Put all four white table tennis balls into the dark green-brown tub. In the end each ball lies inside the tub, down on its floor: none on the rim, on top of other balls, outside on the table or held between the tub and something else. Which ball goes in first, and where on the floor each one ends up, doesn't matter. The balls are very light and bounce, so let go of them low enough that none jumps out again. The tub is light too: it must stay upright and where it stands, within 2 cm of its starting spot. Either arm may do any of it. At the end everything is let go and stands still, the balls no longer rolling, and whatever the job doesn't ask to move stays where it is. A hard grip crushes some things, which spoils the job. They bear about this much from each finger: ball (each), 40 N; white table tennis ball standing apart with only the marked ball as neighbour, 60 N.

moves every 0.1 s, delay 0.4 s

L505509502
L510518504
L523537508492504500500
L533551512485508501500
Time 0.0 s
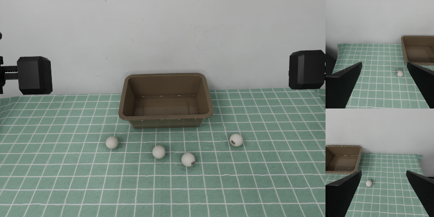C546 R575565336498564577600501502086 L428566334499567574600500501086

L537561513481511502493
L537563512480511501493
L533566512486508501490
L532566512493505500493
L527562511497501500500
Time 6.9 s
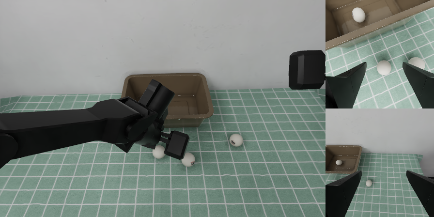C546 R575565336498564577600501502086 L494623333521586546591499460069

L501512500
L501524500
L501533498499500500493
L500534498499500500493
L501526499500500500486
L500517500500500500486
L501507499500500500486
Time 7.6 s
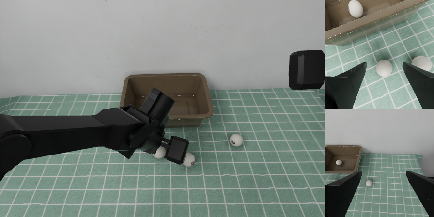C546 R575565336498564577600501502086 L495631333521586546591499459065

L500503499500500500490
L500501500500500500488
L500501499500500500494
L500500500500500500495
L500501499500500500495
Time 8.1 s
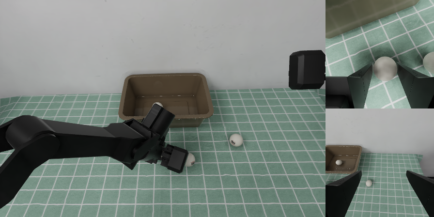C546 R575565336498564577600501502086 L495638333521586546591499460038

L501500500500500500495
L500500500500500500505
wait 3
L500490501
L500480501
L503456508500499499500
L504439515500497497500
L509433530499493493500
L512439540498490491500
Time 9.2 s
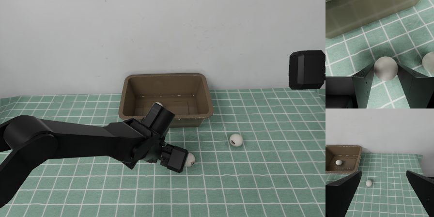C546 R575565336498564577600501502086 L495635333521587546591499460037

L516458555498487488500
L520478563497486487500
L521510562497488489500
L521531557498491492500
L519548543499495496500
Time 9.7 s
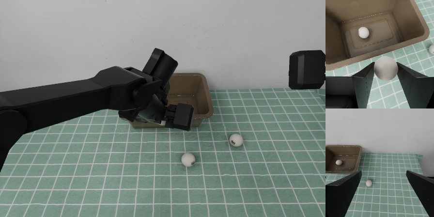C546 R575565336498564577600501502086 L500607350524585547595488472037

L515552534500498498500
L510541521
L507530514
L505517507
L503511505
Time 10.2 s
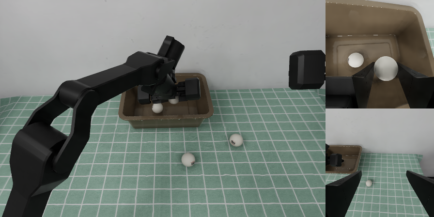C546 R575565336498564577600501502086 L509624375527584548596477487037

L502505502
hold
L501498501
L501498501
L500499500
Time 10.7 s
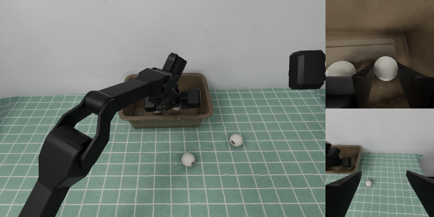C546 R575565336498564577600501502086 L511635378527584547596476487037

hold
hold
hold
hold
R494506499 L500499501500499500520
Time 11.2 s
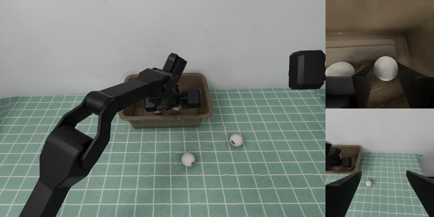C546 R575565336498564577600501502086 L511635379527584548596476487037

R487512499 L501499501500499500520
R472525497 L495492496501500500512
R460534495 L489486490
R451541493495494499500 L474472480504500502500
R448542493490488497500 L460460474508499505500
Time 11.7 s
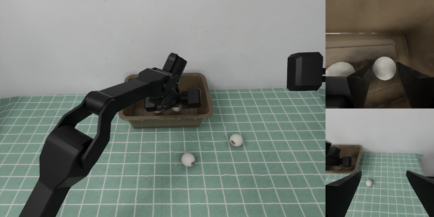C546 R571569335498564577600500502086 L511634379527583548596476487057

R447544493484479495493 L451457471511499506508
R448546492480474494493 L448456470512499507508
R450545492482477495489 L446457470511499507520
R450546492486482496493 L446457470511499507516
R452548493492491497500 L446457471510499506513
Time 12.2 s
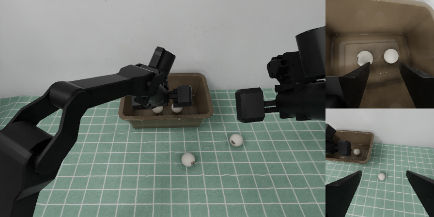C546 R549587332490573567599498516081 L497619369523580556597482485058

R452548494497496499500 L447457471509500505500
R458543495 L447456471507500504500
R465537496 L447456470505500504500
R478524498 L452459472503500502500
R487515498 L456463475
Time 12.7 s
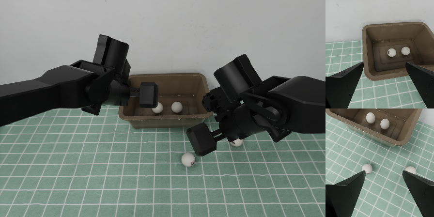C546 R522613328480586546590498543069 L468594353515569571599496484083

R495506499 L471475483
R498502500 L483485490
L494494496
L498497499
hold
